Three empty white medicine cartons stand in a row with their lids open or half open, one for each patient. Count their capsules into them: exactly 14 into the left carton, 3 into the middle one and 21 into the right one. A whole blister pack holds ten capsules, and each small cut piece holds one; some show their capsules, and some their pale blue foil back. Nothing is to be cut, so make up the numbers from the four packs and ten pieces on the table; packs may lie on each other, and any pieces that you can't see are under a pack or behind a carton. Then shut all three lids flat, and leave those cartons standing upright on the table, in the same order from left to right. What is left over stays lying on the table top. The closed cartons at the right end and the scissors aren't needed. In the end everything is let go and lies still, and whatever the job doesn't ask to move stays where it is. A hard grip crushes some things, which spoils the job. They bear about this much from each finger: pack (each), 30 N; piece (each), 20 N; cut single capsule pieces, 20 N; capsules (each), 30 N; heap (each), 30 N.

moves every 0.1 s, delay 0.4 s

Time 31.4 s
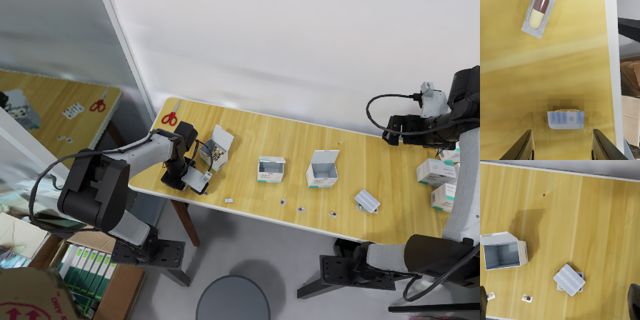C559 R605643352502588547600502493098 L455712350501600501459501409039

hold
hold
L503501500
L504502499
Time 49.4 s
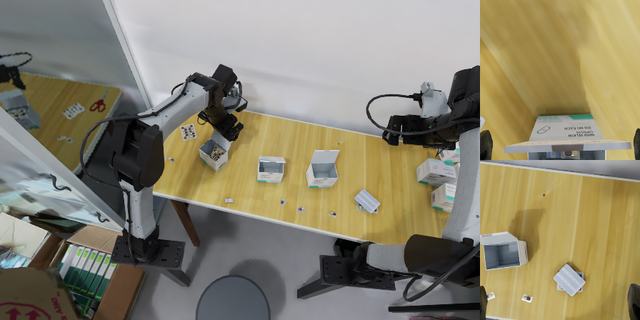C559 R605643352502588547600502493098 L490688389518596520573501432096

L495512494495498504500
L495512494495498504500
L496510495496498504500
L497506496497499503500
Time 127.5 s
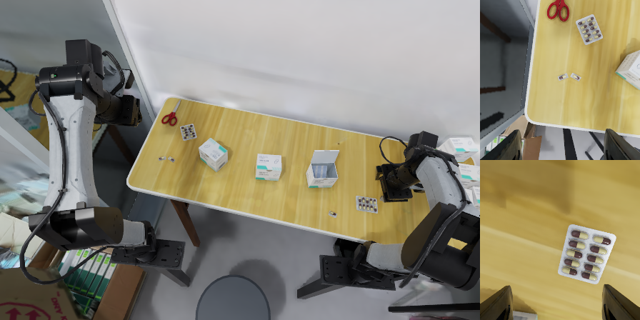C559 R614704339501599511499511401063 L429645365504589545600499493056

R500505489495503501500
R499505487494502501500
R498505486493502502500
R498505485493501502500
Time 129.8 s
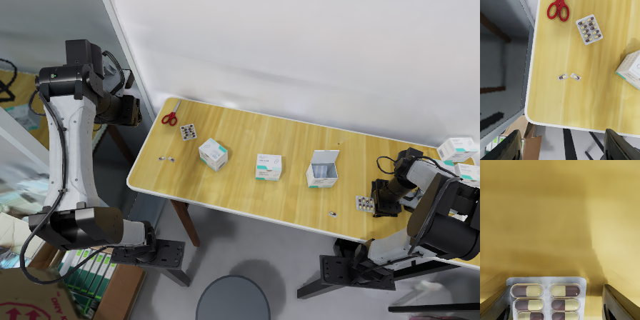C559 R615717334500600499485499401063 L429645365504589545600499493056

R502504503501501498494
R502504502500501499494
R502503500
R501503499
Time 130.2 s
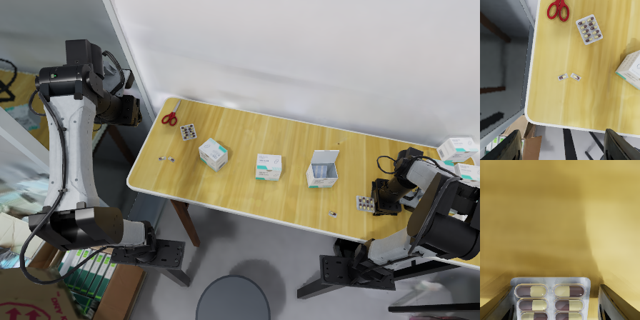C559 R616717335501600501485501401055 L429645365504589545600499493056

R501503499
R500503498
R501503498499500499495
R501503498499500499495
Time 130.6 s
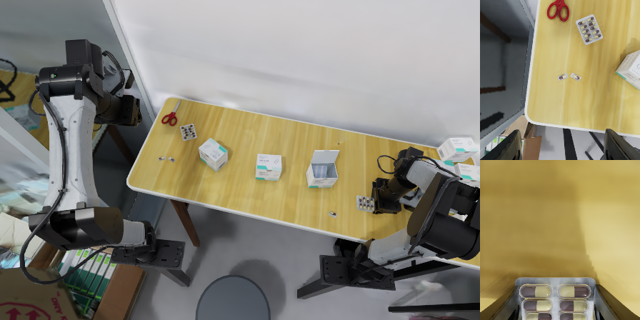C559 R616717336501600502484502401051 L429645365504589545600499493056

R500503498499500500495
R500503498499500500507
R500503498
R500503499
R500499499
R500494499
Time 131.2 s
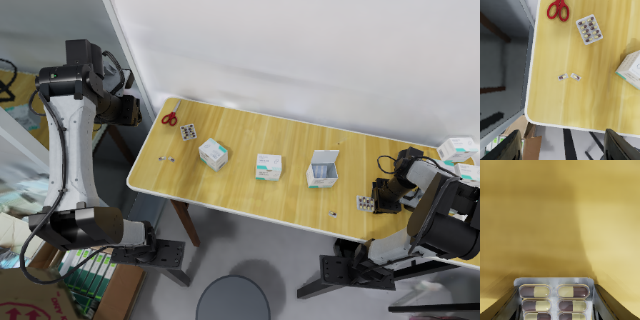C559 R616717336501600501484502401049 L429645365504589545600499493056

R499481500501496500500
R498468502504491499500
R492454506511480498500
R487444512518469497500
R475441519523459496500
R463444523524453495500
R452447529525450492500
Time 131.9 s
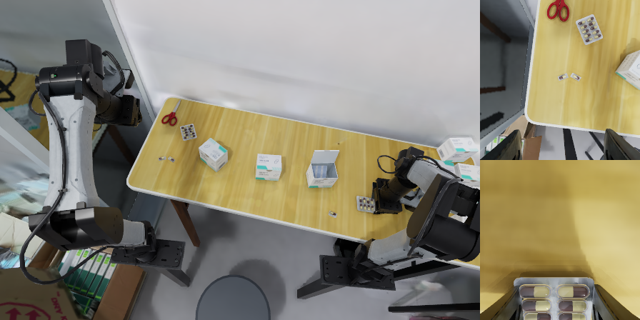C559 R616713335502600503489503401049 L429645365504589545600499493056

R447448532526450490500
R444450534528452487500
R444451537529455484500
R445455539531457480500
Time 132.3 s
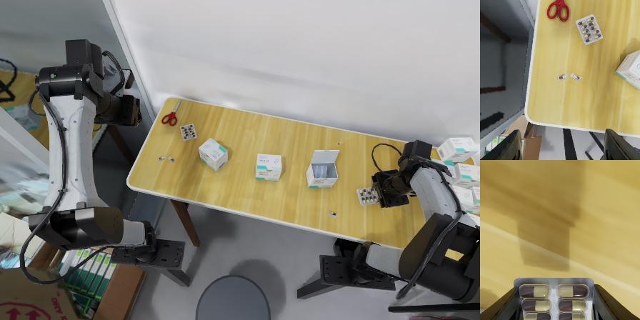C559 R608698340504597525528523407049 L429645365504589545600499493056

R449459539532460477500
R456465536534463474500
R462469534535466472500
R471473531535469471500
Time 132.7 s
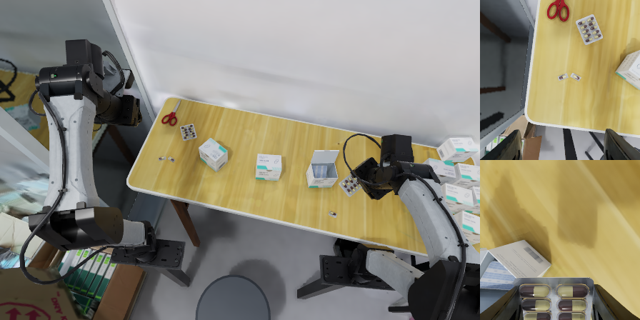C559 R589688348499588547571534439049 L429645365504589545600499493056

R476473530536471471500
R485473526532478476500
R488471522528483481500
R492467519523489489500
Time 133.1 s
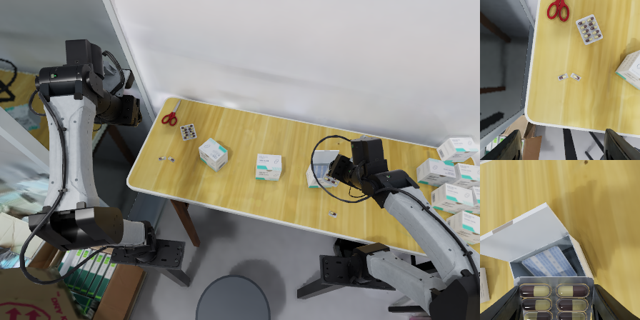C559 R575686355498576565595521479049 L429645365504589545600499493056

R492467515518493495500
R493470511514495499500
R493474509511496501500
R493477507509496501500
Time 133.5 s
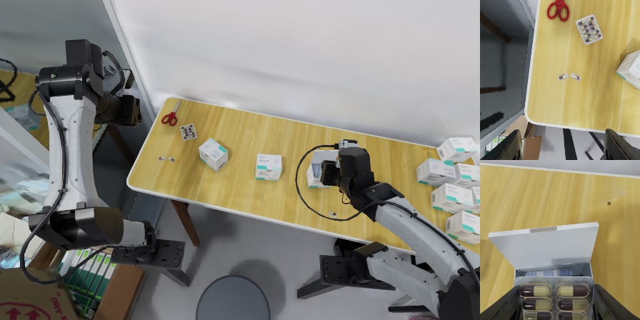C559 R573687359500563577600501500049 L429645365504589545600499493056

R493478506509497502500
R494481505507497502500
R495485504505498502500
R497492503503499501500
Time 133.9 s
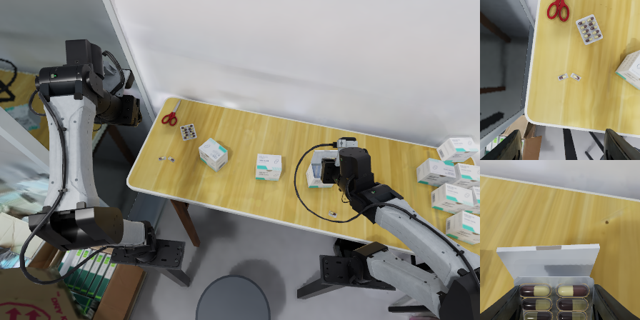C559 R573685360500559581600498502049 L429645365504589545600499493056

R497495502
R498496501
R498497501
R499497500
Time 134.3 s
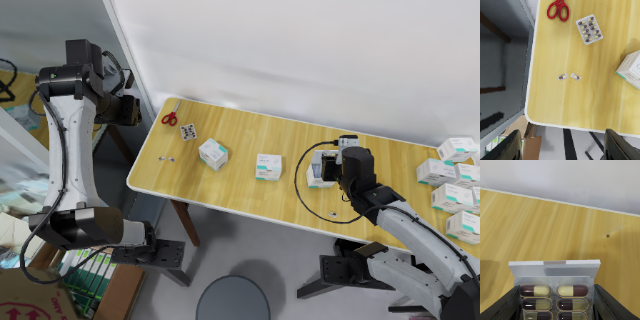C559 R572681361498554584600499503049 L429645365504589545600499493056

R499497500
R499498500
hold
hold
hold
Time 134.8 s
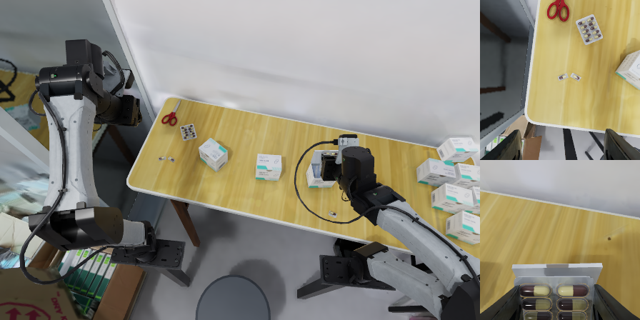C559 R571680362497553584600499504049 L429645365504589545600499493056

hold
R501504500
R501507500
R501515500
R501523500
R501533498
R502540497497500499500
R501539497
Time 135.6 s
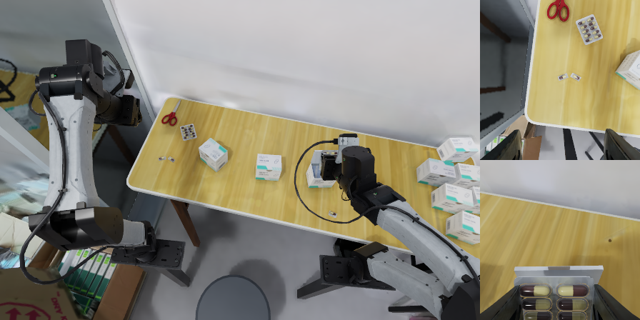C559 R571679362497552585600499504049 L429645365504589545600499493056

R501535498
R501530498
R500526498
R500519499
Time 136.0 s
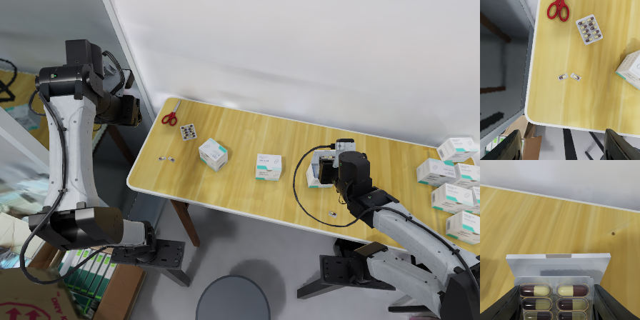C559 R571688361497554584600499504049 L429645365504589545600499493056

R500515499
R501511498
R502511497
R503512495
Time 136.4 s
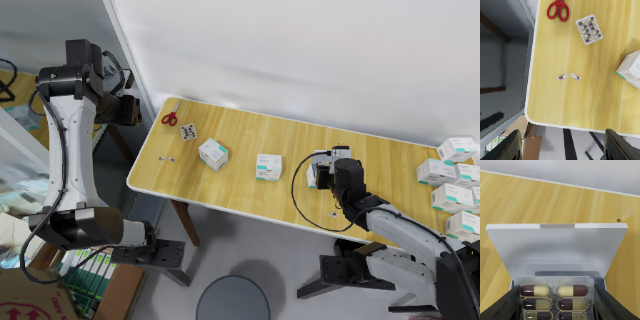C559 R571695361497554584600499504049 L429645365504589545600499493056

R503514495
R503510494497500499514
R503506494497500499507
R504493492494501500500
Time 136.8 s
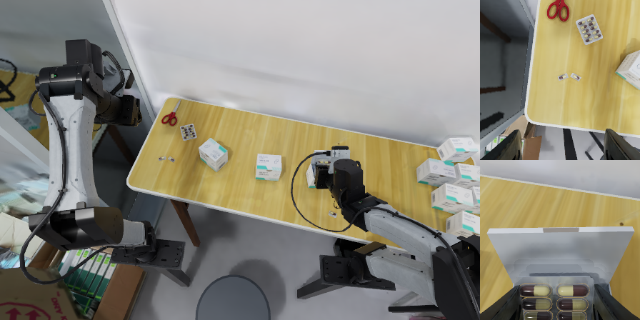C559 R571694362496551586600500504049 L429645365504589545600499493056

R504481491492502501500
R506477481483506504500
R509482469475510506500
R516513448465514506495
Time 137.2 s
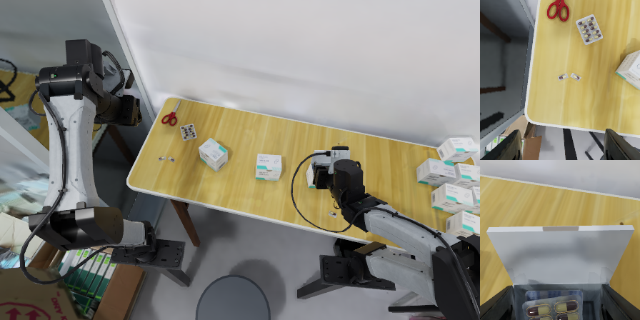C559 R571695361497553585600499504057 L429645365504589545600499493056

R520541431458516505495
R524565422455517503494
R524572421457519502494
R521569429461520502494
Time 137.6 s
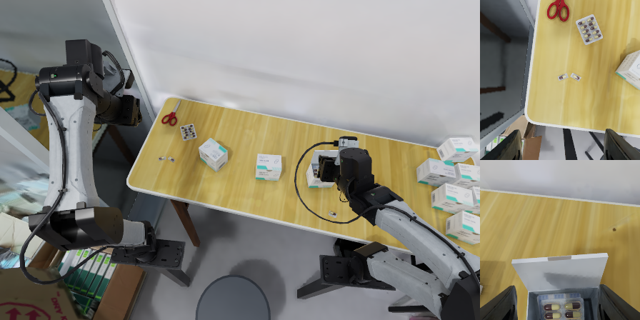C559 R571681359497560580600508497055 L429645365504589545600499493056

R520569435463520501494
R516556450469518500494
R512542463476515499494
R509525476484511499494
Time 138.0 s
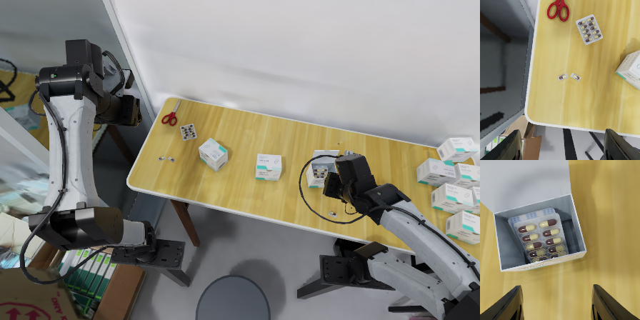C559 R576697340504585553597509479047 L429645365504589545600499493056

R508514483490507499495
R507509486493505499500
R507508486494503499500
R508508487494502498500
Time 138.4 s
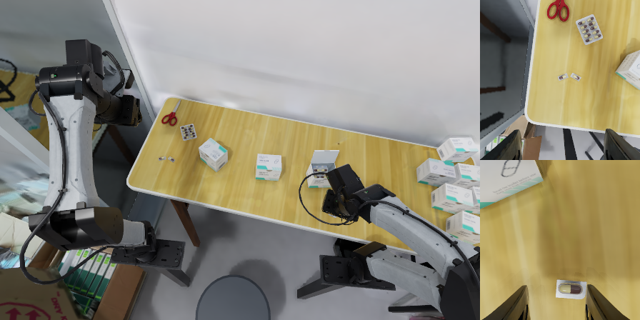C559 R578711330509595530593503465038 L429645365504589545600499493056

R508508487494502498500
R507507488494502498500
R505505490495501498500
R503503494497501499500
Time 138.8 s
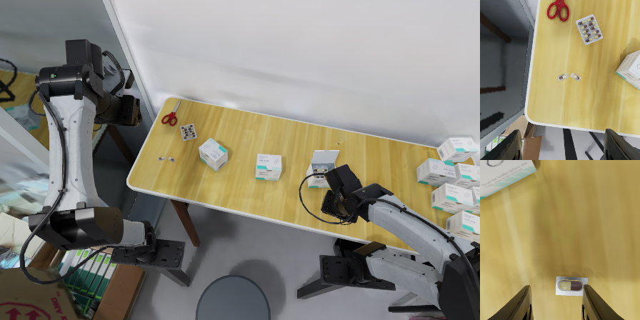C559 R578711330508595529593503463036 L429645365504589545600499493056

R502502497
R501501499
hold
hold
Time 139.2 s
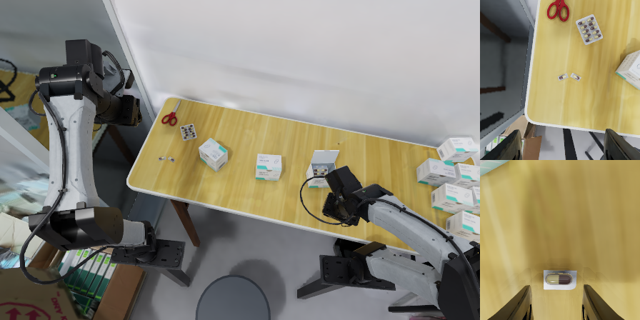C559 R579713327510596524592500461036 L429645365504589545600499493056

hold
R500501504
R501502507500502500500
R500505508
R499506509
R498507510503500501500
R499509509503500501500
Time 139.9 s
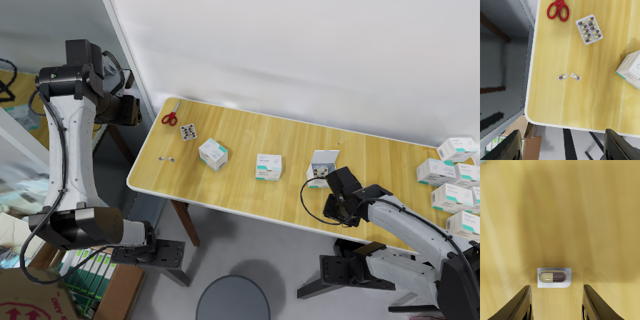C559 R580714326511597522592499460036 L429645365504589545600499493056

R499508508503499501500
R498504508503499501500
R498502507503499501495
R498502507503498500495
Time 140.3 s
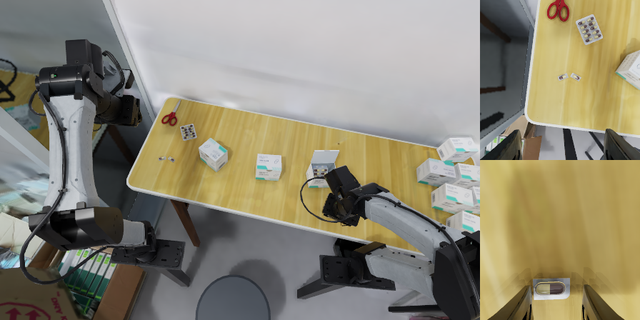C559 R580717327512597521591498458036 L429645365504589545600499493056

R498502506503498500495
R499502505502498500495
R500502504502499500495
R500502504502499499495
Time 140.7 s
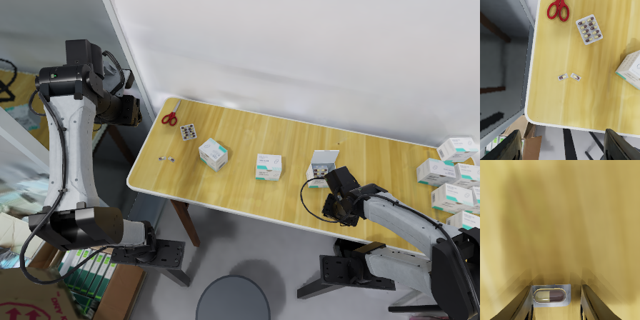C559 R580717328511597522591499458032 L429645365504589545600499493056

R499502503
R499502503
R500502503
R500502503
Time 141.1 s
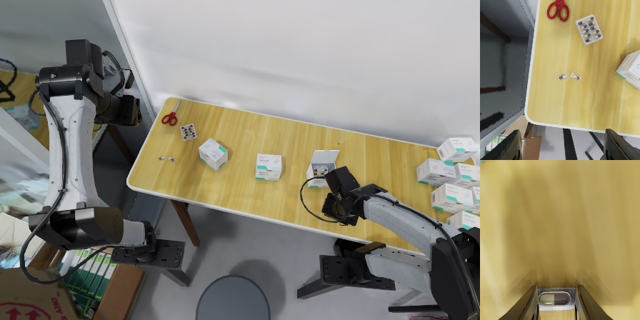C559 R580717329511597523591500458026 L429645365504589545600499493056

R500501503501499500495
R500501503501499500495
R500501503501499500495
R499502502501499500508
R499502502
R499497502
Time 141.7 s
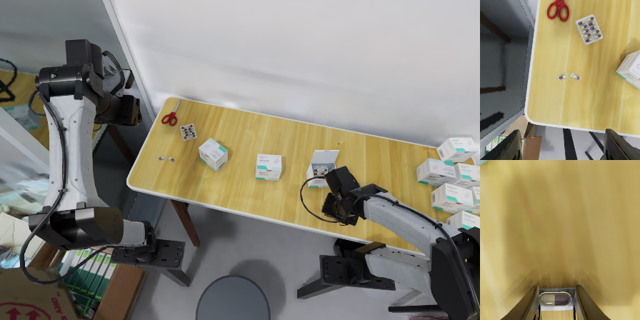C559 R580717329511597523591500458025 L429645365504589545600499493056

R499492502
R499476503
R499459503
R498436507502498500500
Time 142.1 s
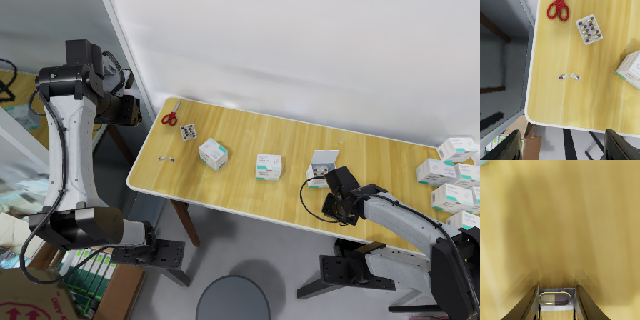C559 R580717329511597523591499459025 L429645365504589545600499493056

R497423508502497500500
R497427511500493499500
R497436514498490498500
R493464525498483497500
R488486537500477497500
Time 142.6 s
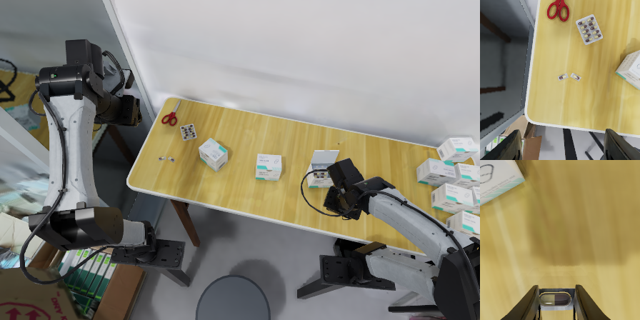C559 R579703333509596527591503460025 L429645365504589545600499493056

R483504545503472497500
R480508554508468498500
R479499551512471500500
R482491545513476501500
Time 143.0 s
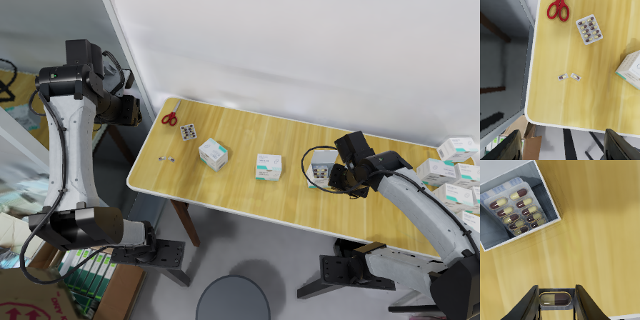C559 R577689342508596528596501471025 L429645365504589545600499493056

R486485531511484502500
R490484521508490502500
R493484514506494502500
R494485511505497502500
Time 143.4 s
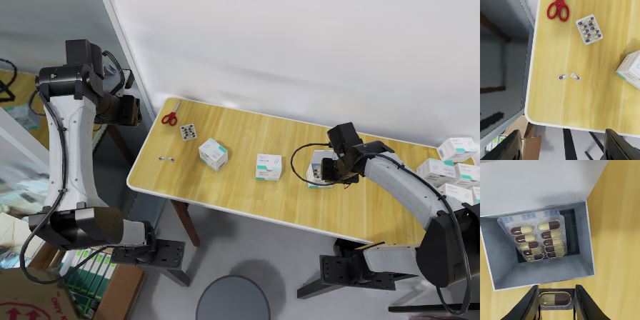C559 R573696353503595531600498496025 L429645365504589545600499493056

R495486509504498502500
R495486509504499503500
R496488507503499502500
R498493503
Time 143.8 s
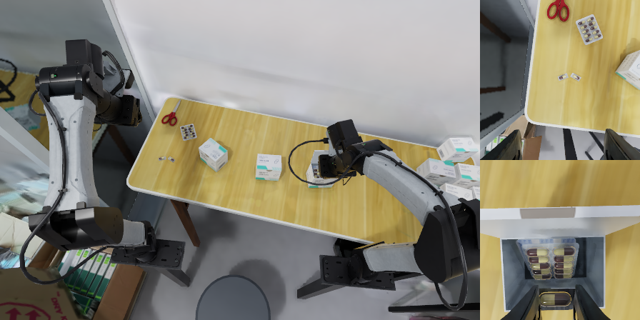C559 R572695356501594535600498504025 L429645365504589545600499493056

R499497500
hold
hold
hold
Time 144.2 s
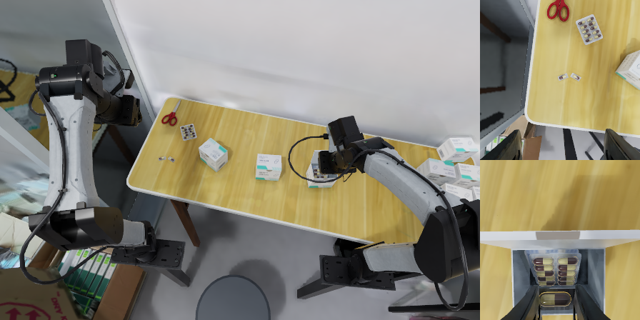C559 R571692359499592538600499505025 L429645365504589545600499493056

hold
R501502499
R501505500
R501512501
R501519501
R501524500
R502527499
R501522500
R501517500
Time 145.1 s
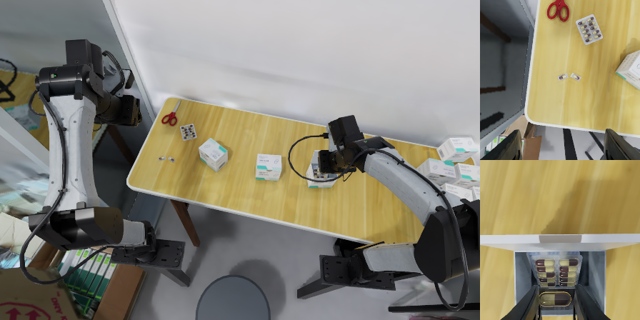C559 R571693360499592539600499505025 L429645365504589545600499493056

R501513500
R501512498
R502507497499500500514
R502503496498500500510
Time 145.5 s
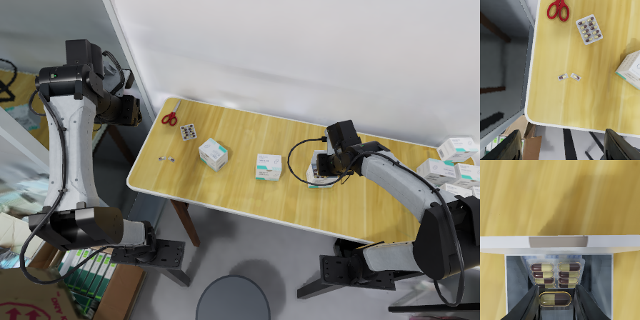C559 R571697360499592539600499505025 L429645365504589545600499493056

R502492495498500499505
R502482495497500499500
R501477497497500499540
R501477499496500500540
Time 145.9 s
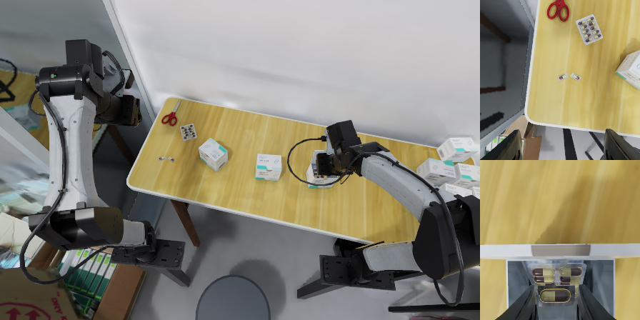C559 R571697360498592540600500505037 L429645365504589545600499493056

R502487497494500499540
R502495497492500499523
R502503502491500499515
R502508507490500499500
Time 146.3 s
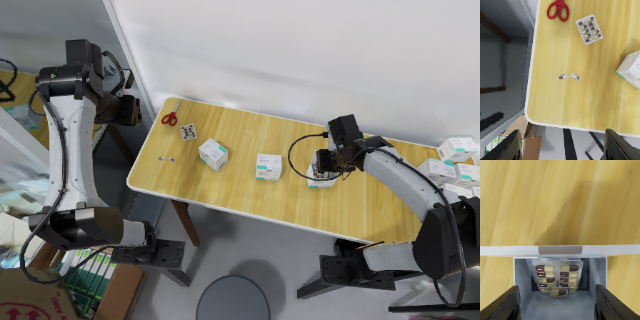C559 R571690361498592539600500505074 L429645365504589545600499493056

R501509512491500499500
R500509515493500499500
R499508512494499499500
R500508508495499499500
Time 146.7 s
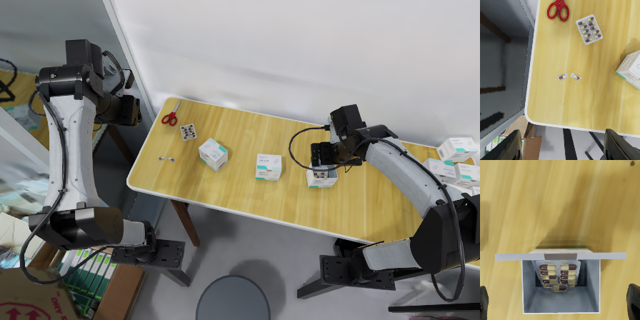C559 R571687363498594534600500504097 L429645365504589545600499493056

R501507503496499499500
R501507499497500499500
R501506498497500499500
R501506498
